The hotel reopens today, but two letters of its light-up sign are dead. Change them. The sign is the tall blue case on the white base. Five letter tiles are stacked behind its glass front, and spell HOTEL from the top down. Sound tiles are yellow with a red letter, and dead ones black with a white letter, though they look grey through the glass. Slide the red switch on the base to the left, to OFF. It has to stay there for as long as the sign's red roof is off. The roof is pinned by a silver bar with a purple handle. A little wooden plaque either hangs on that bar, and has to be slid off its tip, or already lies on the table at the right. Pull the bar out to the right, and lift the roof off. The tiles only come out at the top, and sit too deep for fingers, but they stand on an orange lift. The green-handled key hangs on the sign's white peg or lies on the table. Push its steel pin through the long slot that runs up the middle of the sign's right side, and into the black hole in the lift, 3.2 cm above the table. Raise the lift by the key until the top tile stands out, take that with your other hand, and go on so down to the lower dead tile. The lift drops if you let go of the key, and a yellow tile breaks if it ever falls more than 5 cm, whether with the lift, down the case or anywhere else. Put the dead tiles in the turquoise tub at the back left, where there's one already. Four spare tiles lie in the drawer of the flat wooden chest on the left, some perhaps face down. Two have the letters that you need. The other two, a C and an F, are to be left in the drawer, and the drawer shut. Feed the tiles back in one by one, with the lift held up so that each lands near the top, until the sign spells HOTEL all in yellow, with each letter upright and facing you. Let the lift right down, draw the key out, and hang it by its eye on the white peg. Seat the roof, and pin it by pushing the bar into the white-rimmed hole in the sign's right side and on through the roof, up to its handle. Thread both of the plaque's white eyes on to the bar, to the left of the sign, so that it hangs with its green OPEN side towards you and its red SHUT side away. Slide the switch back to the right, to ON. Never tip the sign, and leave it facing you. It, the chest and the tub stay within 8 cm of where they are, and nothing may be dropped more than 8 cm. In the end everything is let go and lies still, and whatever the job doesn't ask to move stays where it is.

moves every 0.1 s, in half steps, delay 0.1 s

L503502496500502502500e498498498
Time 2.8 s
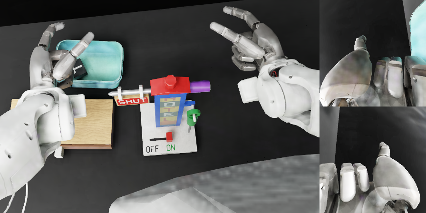C572 R531673354408505538467438428095e613619269 L455676348564516575429551549095e420618236

L507504485499508508500e493496495
L511508469497514516500e484490487
L516514454498520522500e477486482
L518518440497524528500e474484475
L518522428497528532500e469480470
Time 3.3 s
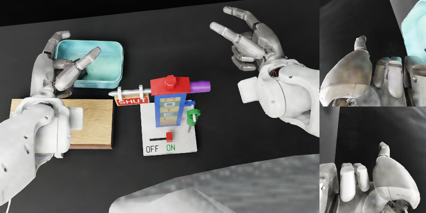C572 R531673354408505538467438428095e613619269 L459679338571528564430540559095e416615233

L518524418499530532500e467478466
L517522410499530532500e468476462
L517520401499530532500e468474460
L515516401501530531500e471472458
L512512405502528527500e474474461
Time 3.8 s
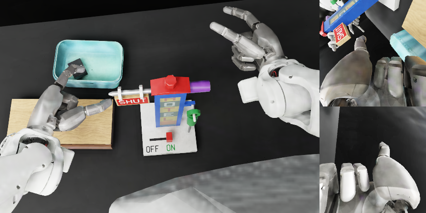C572 R531673354408505538467438428095e613619269 L465685313575551542442521579095e409609223

L513508411502524523500e478476462
L511504423503520519500e482480464
L509502437502516514500e485484471
L508500453502512511500e490486478
L505498472501508504500e494492487
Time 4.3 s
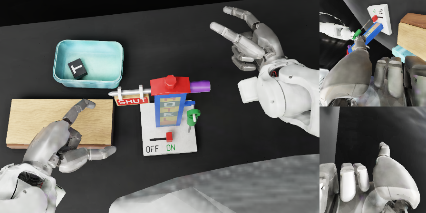C572 R531673354408505538467438428095e613619269 L469686294572562529455511589095e404604216

L500498490e497496493
hold
hold
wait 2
L511504498500504502500e501502504
L539512488495514505500e506506513
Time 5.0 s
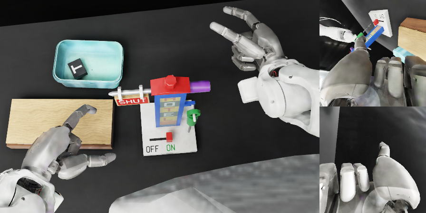C572 R531673354408505538467438428095e613619269 L470686293573563528457510590095e404604216

L569522477490526512500e512512526
L591530467488538520500e518516538
L598536460489544527500e523520546
L595538457494546534500e528522549
L584534462501546539500e532522552
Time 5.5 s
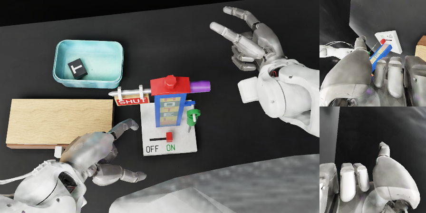C572 R531673354408505538467438428095e613619269 L492695283561579497488513598095e409608224

L569528473509542542500e534520550
L553520487513536541500e533518544
L541510497516528535500e530514538
L530504505516520527500e524510528
L517500505511512516500e515506517
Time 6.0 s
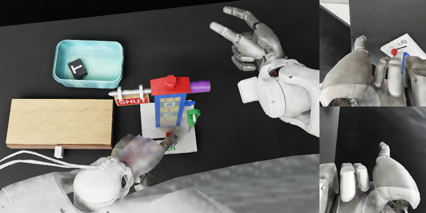C572 R531673354408505538467438428095e613619269 L504700280528596494515502599095e416612234

L506500501505504505500e505502507
L502500500
hold
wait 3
L501510508
L499518516
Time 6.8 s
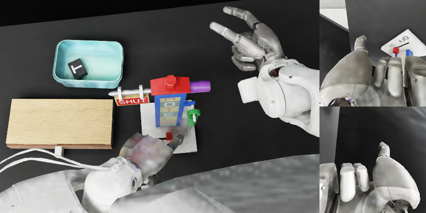C572 R531673354408505538467438428095e613619269 L505700281526597496517500599095e418613236

L501520516
L503520517
L504518515
L503522509
L500526502
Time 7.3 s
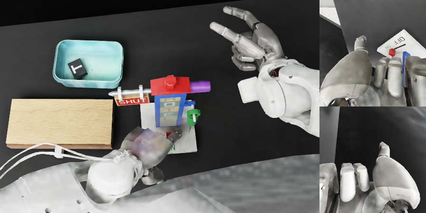C572 R531673354408505538467438428095e613619269 L505706285526597496517500599095e420615238

L500520500
L490510498
L478506496e489506482
L472504497e483502479
L470504495
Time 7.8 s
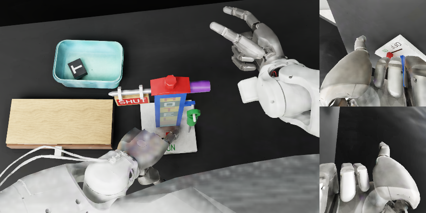C572 R531673354408505538467438428095e613619269 L502709285526596496517500599095e420616236

L472502497
L474500498
L474500498
L476500498
L484500499
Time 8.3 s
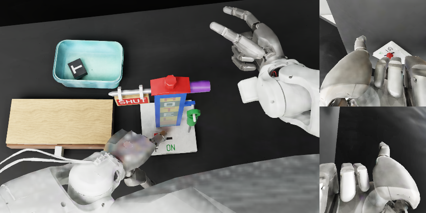C572 R531673354408505538467438428095e613619269 L495709284526597496517500599095e416615233

L490500498
L490500498
L502466500
L516432503
L510454504
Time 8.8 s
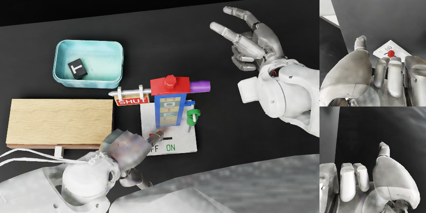C572 R531673354408505538467438428095e613619269 L495702284526596496517500599095e414613232

L500490502
hold
hold
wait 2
L500500500500502500500e501496504
L496502501502512502500e502486513
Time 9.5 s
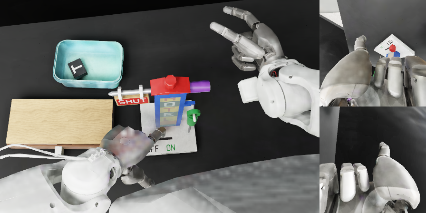C572 R531673354408505538467438428095e613619269 L495701284526597496517500598095e414609233

L487502504504526503500e504470523
L473502505505538505500e504454533
L452500510507544509500e508442536
L431496511504548515500e508432536
L409488513503548519500e511426532
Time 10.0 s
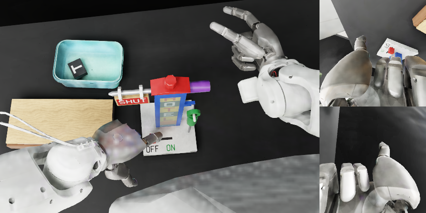C572 R531673354408505538467438428095e613619269 L485702285516598490550500586095e415598240

L390480514501546520500e512422526
L384472515498542522500e511426518
L390468514499534520500e510434512
L409470509499524516500e509448506
L442478506500514512500e506468503
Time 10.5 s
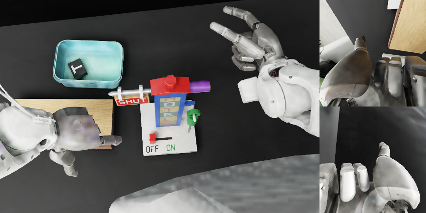C572 R531673354408505538467438428095e613619269 L458695287495599487576513564095e417582244

L477490504499504506500e502486500
L496496501
hold
hold
hold
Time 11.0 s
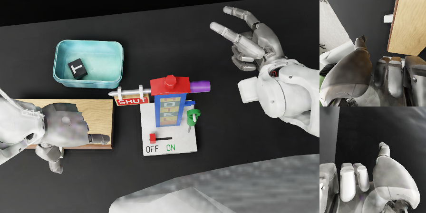C572 R531673354408505538467438428095e613619269 L455694287492599487576515563095e419581246

hold
L483512505501514504500e505510507
L447534515502542513500e517530521
L420550517499562520500e528546529
L434540509497550520500e524540524
L473518502496522510500e510518510
L496504501
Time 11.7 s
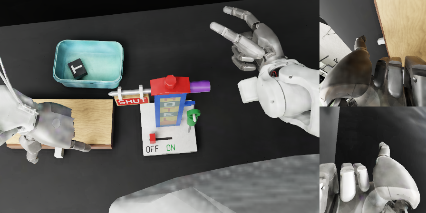C572 R531673354408505538467438428095e613619269 L441702290475597491591526531095e422587249

hold
hold
hold
hold
L500500500500500498460
L500500500500500500460
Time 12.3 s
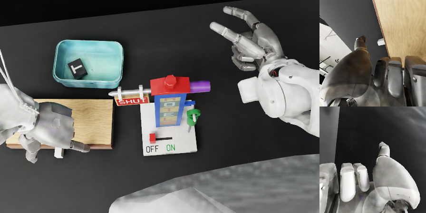C572 R531673354408505538467438428095e613619269 L441702290476597492592526531071e423587250

L500500500500500500469
L500500500502500500487
L500500500500500500494
hold
hold
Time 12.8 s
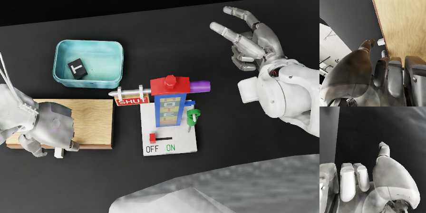C572 R531673354408505538467438428095e613619269 L441702290475597491592526531038e423588250

hold
hold
L500512498
L502524498
L505528497
L502518498e521500518
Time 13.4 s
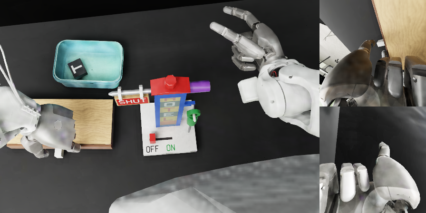C572 R531673354408505538467438428095e613619269 L441706290475597491591526531038e424590251

L500516498e525498520
L500520502
L498526498
L498526498
L500514500500500500473e514506511
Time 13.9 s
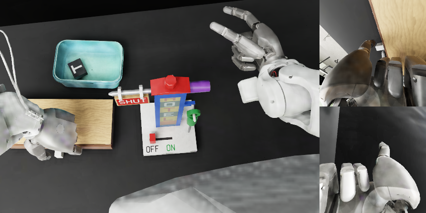C572 R531673354408505538467438428095e613619269 L440712290475596491591526531038e428592254

L502504500500500500473e512496510
L502498502502500500491
hold
hold
hold
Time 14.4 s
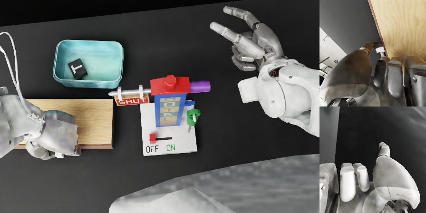C572 R531673354408505538467438428095e613619269 L441712289475596492591526531017e429593254

L502500490
L502500478
L499500471
L496500473
L496500473e507482507
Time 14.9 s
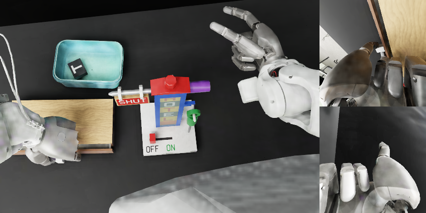C572 R531673354408505538467438428095e613619269 L441712284476597492591525531016e428590254

L497500471e510482510
L499498471
L498500473
L498500473
L497500471
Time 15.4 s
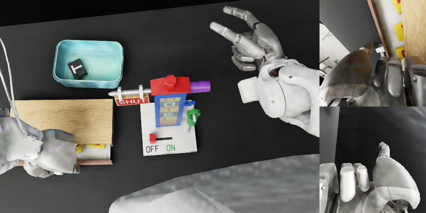C572 R531673354408505538467438428095e613619269 L441712278475597492591526531016e428587254

L497500469
L498500473e502490502
L496500473e502490502
L499500471
L497500469
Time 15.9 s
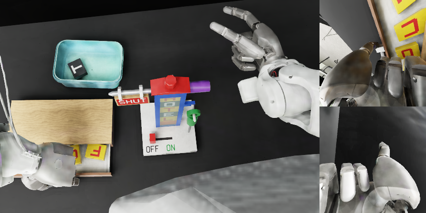C572 R531673354408505538467438428095e613619269 L441712271476597492591526531016e427585253

L496500473
L496500473
L497500471
L497500481
L497500493500500500523
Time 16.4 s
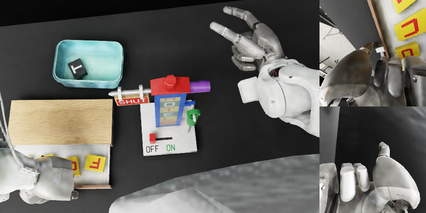C572 R531673354408505538467438428095e613619269 L441712264476597492592526531016e426583252

L498500498500500500523
L498500498498500500512
hold
hold
hold
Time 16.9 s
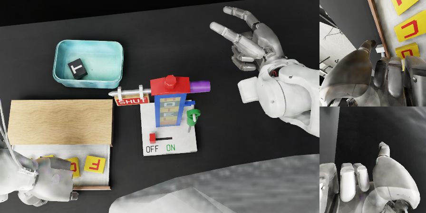C572 R531673354408505538467438428095e613619269 L441712264476597492591526531033e425582251

hold
L500470502
L497440504
L492448511501488496515
L492466513502476490515
L490476510500470486508
L488478512498468486500
